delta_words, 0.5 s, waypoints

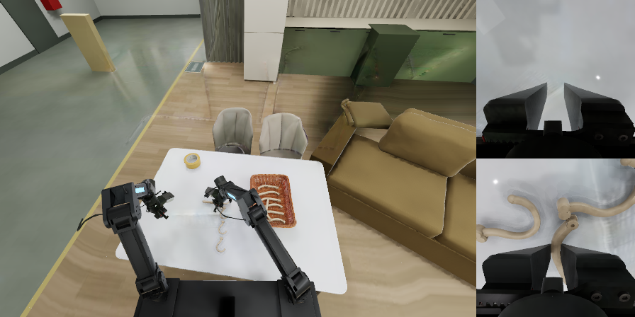R -140 1036 553, -37 92 13, -38 -2 -93, 11. L -421 933 431, 0 100 -2, -78 1 63, 21. Camera 1052, -1 75 66, 100 1 0

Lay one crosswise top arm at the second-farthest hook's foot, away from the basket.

R right 2 away 1 tipaway 0 open 15 L right 0 tipaway 0 open 1
